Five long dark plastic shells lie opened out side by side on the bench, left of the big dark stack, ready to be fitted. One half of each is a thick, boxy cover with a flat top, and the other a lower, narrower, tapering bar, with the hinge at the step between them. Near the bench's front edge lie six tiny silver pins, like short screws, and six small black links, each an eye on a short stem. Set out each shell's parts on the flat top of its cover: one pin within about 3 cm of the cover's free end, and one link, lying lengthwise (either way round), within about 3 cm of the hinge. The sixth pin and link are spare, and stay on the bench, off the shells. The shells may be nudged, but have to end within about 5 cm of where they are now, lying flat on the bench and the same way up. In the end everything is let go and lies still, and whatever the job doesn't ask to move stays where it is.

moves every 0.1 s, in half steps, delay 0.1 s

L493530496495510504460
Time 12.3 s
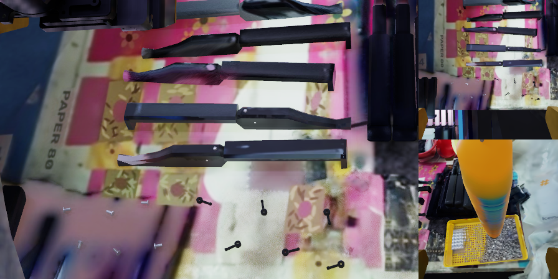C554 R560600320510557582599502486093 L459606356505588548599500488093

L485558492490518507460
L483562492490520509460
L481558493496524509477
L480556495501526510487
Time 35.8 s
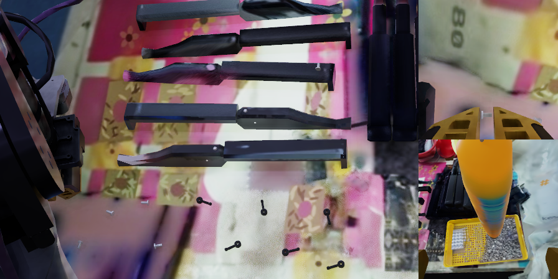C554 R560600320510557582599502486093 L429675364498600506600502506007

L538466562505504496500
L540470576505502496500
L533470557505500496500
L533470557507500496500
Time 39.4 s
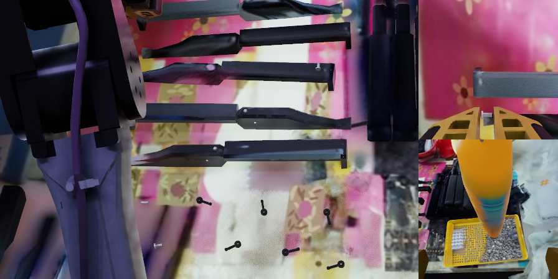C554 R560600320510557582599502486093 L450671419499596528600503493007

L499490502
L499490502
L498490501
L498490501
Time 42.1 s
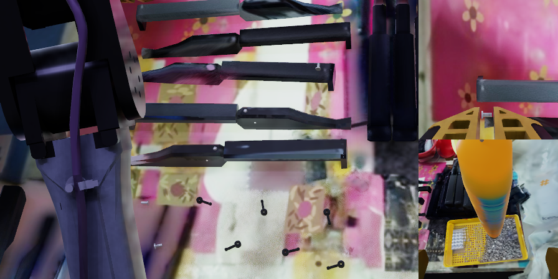C554 R560600320510557582599502486093 L450666422499594534600503494007

L506562500489500499500
L505576490485500500500
L507578488483500499500
L507578488483500499500
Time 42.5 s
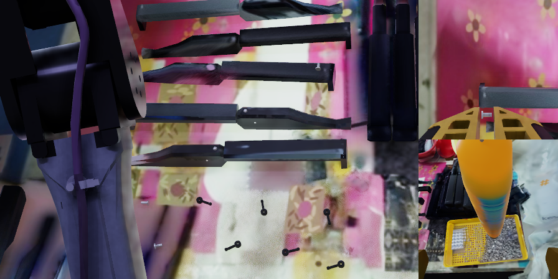C554 R560600320510557582599502486093 L450665424499593536600504494007

L507578488483500499500
L507574488485500500500
L507568488485500500500
L505562490487500499500
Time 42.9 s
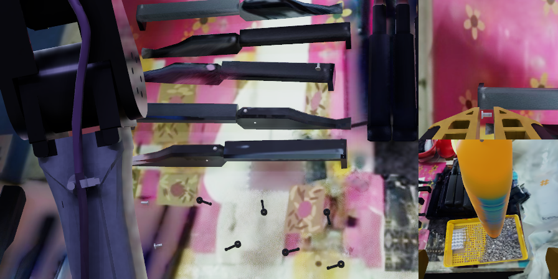C554 R560600320510557582599502486093 L450669423499594533600503494007

L504548491489500499500
L500526494
L499506496
hold
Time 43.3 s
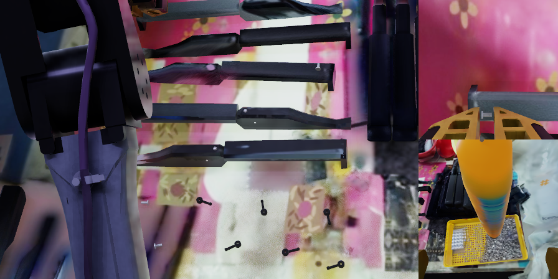C554 R560600320510557582599502486093 L451674422500596529600502494007

hold
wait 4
L499502498500500500514
L499502498500500500513
L501502498500500500508
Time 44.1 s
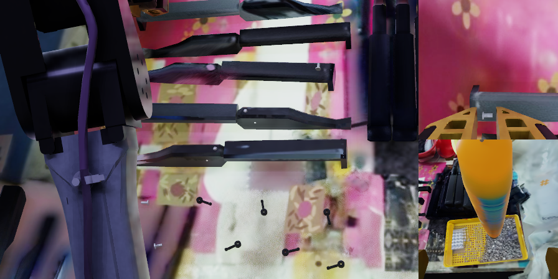C554 R560600320510557582599502486093 L450674423498595530600504494019

L505502495
L505502495
L505502495
L505474495
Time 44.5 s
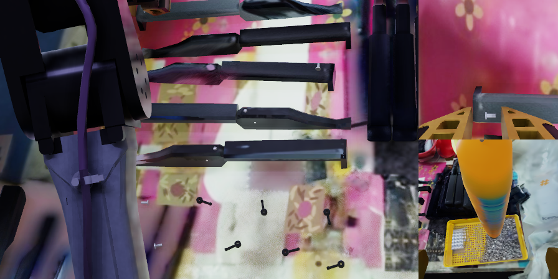C554 R560600320510557582599502486093 L450674423498595530600504494019

L505446495
L502424470494508500511
L498406449494514500511
L492418421492518500506
L489410403494520502500
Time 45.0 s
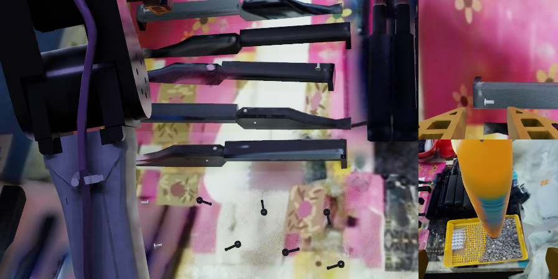C554 R560600320510557582599502486093 L450672419499597526600504492029

L488400406501520502500
L485406446509516502500
L481422449511516501500
L481440441508516500500
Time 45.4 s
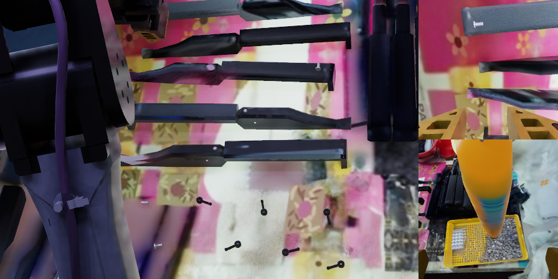C554 R560600320510557582599502486093 L449665404499598519599504484029

L481448420504518501500
L482440453511514501500
L482438459515516500500
L482444453515518500500
